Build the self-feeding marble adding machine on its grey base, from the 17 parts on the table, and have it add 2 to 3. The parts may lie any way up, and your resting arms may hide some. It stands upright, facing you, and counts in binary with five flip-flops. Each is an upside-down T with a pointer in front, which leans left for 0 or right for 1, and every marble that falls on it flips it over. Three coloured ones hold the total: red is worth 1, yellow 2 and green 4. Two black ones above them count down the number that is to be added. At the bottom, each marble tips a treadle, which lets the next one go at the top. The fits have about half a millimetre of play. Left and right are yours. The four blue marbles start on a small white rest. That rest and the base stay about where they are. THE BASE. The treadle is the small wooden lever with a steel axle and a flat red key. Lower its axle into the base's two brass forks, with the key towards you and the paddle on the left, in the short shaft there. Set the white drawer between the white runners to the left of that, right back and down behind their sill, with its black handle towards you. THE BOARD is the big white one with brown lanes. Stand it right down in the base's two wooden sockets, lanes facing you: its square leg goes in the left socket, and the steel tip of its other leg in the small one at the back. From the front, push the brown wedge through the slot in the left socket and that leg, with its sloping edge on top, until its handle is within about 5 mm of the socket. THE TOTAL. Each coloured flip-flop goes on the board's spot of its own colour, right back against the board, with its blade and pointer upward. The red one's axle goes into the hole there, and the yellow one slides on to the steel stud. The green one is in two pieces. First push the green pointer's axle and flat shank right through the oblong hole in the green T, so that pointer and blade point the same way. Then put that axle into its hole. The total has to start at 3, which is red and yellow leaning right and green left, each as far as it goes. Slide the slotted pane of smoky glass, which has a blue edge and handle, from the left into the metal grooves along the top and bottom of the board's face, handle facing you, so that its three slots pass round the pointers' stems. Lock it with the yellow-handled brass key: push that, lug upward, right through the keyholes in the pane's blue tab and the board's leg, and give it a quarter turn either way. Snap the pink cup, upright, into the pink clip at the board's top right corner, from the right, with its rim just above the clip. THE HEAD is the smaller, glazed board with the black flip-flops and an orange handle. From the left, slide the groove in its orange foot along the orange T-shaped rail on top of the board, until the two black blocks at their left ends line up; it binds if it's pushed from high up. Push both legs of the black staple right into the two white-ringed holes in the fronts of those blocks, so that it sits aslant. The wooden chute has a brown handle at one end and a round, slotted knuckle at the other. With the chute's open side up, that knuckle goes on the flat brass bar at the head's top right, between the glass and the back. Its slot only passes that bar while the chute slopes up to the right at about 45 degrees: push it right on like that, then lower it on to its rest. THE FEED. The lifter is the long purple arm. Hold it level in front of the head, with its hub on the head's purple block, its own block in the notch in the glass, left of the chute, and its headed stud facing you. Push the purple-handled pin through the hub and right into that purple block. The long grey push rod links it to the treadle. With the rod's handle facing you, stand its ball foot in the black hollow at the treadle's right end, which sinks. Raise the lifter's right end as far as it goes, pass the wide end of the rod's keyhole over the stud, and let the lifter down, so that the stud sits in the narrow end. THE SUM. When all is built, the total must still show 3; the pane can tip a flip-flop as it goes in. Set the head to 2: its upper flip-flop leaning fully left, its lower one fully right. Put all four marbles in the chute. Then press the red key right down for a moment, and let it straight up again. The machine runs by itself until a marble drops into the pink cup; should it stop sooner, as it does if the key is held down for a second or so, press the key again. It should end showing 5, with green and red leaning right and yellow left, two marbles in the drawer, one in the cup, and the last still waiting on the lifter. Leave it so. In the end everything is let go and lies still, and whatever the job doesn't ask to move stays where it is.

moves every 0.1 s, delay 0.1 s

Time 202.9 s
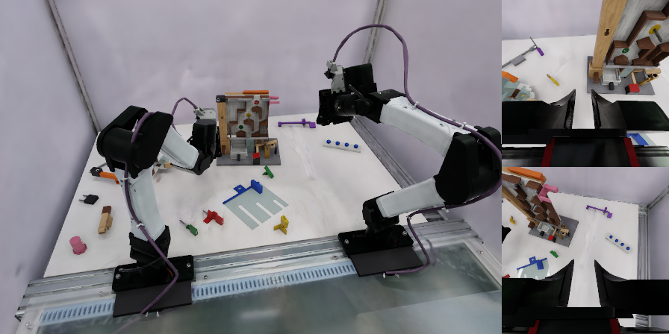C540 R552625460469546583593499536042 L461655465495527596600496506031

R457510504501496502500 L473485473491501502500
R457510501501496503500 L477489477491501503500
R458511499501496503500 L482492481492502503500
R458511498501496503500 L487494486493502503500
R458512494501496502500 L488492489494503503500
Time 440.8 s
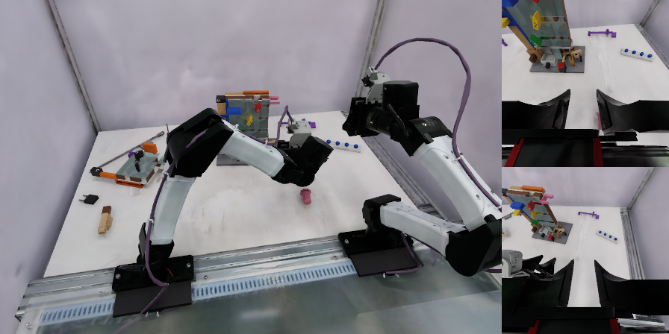C540 R566618439474534591596503526055 L526649443493525597600500507054

R498533492481509498500 L460470510495501504500
R497532491481509497500 L459471509495501504500
R497530491482508497500 L458472508494501504500
R497529491482509496500 L457473505494502504500
R498529490482509496500 L456474503494502504500
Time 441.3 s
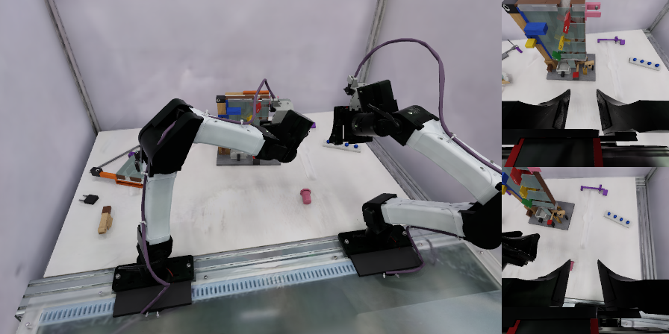C540 R561629437478554581597506522056 L512637449491530595600501509054

R496528489483508495500 L456476501495502504500
R495529488482507496500 L456477499495502504500
R494529487481506497500 L455480497495502504500
R493528486481505497500 L455481496494502504500
R492528486481505497500 L455482493494502503500
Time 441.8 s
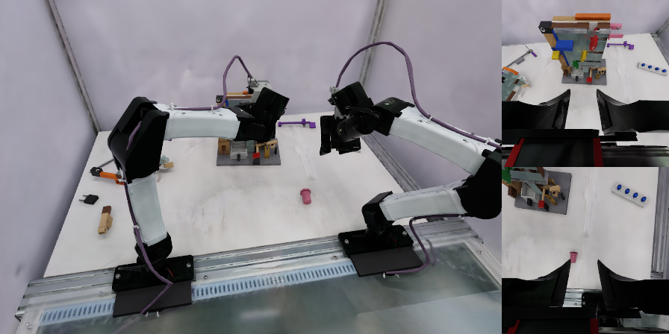C540 R556639436483570569598506518056 L498627450490533594599501511054

R491528484481504497500 L455483491494502503500
R492527484481505498500 L455485490494502503500
R492526485481505498500 L454488488494502503500
R492527484480505497500 L454491486494502503500
R492526484480504497500 L455494485494503503500
